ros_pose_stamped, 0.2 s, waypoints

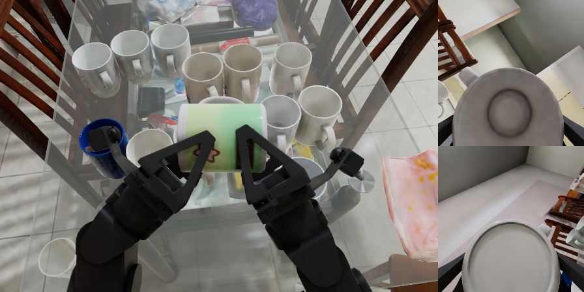R 543 9 258, 72 50 48, 57 -1 -82, 81. L 539 55 255, 57 -72 40, -57 1 82, 82. Camera 333 31 578, 52 2 -85, 1 -100 -2
right_pose: {position: {x: 0.5429, y: 0.0089, z: 0.2580}, orientation: {x: -0.483, y: 0.155, z: -0.521, w: 0.686}}
right_gripper: {position: 0.0814}
left_pose: {position: {x: 0.5390, y: 0.0551, z: 0.2548}, orientation: {x: 0.543, y: 0.057, z: 0.448, w: 0.708}}
left_gripper: {position: 0.0817}

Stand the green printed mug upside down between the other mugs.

right_pose: {position: {x: 0.5429, y: 0.0089, z: 0.2580}, orientation: {x: -0.484, y: 0.156, z: -0.520, w: 0.686}}
right_gripper: {position: 0.0406}
left_pose: {position: {x: 0.5390, y: 0.0551, z: 0.2548}, orientation: {x: 0.542, y: 0.056, z: 0.449, w: 0.708}}
left_gripper: {position: 0.0406}
